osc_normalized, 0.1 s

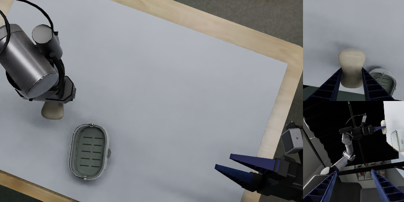R 260 -84 256, 0 99 14, -25 14 -96, 76. L 273 311 83, 0 -1 -100, 26 -97 1, 44. Camera 160 29 1125, 18 7 -98, 36 -93 0

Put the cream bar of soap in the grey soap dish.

[0.000, 0.000, 0.000, 0.000, 0.000, 0.000, -0.48, -0.059, -0.088, 0.014, -0.033, -0.004, 0.005, 0.43]
